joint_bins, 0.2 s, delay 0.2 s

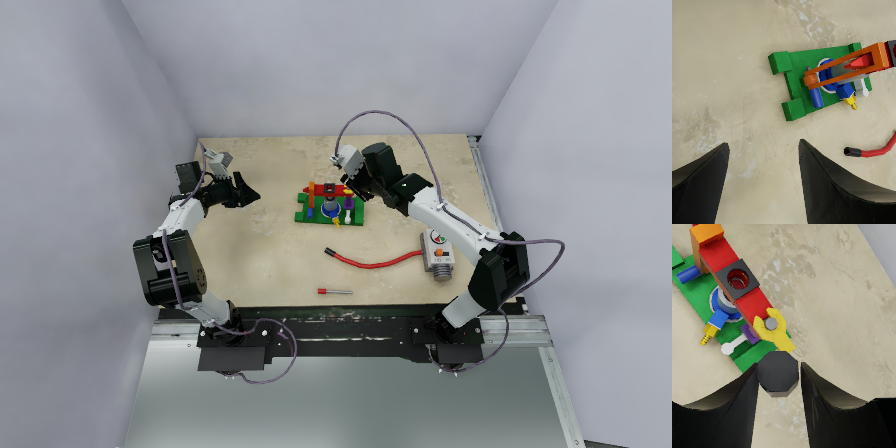R joints 37 90 78 -25 1 -24, 375 -57 225, 65 46 -61, 73 -60 33, 30. L joints 14 91 58 -13 47 3, 391 271 146, 63 -60 -49, -37 -79 49, 53. Camera -163 8 966, 48 0 -88, -1 -100 -1

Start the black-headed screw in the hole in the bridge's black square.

130 138 127 157 126 145 48 128 128 128 128 128 128 156
